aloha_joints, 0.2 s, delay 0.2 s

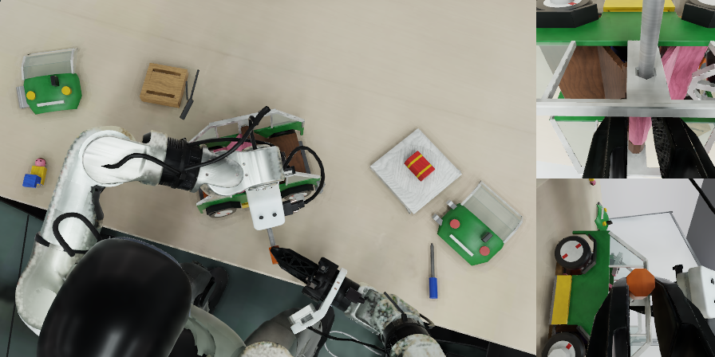R joints -62 -87 103 -11 -51 -26 -64, 185 -92 119, 17 99 -1, -1 1 100, 16. L joints -122 23 -103 6 -16 24 -73, 296 -10 125, 25 15 -96, -56 83 -2, 16. Camera 55 -128 928, 28 11 -95, 36 -93 0
[-2.125, 0.395, -1.794, 0.104, -0.286, 0.414, -1.273, 0.19, -1.088, -1.510, 1.791, -0.195, -0.893, -0.451, -1.119, 0.19]

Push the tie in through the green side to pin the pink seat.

[-2.125, 0.395, -1.794, 0.103, -0.286, 0.414, -1.272, 0.00, -1.109, -1.474, 1.781, -0.172, -0.853, -0.467, -1.093, 0.00]
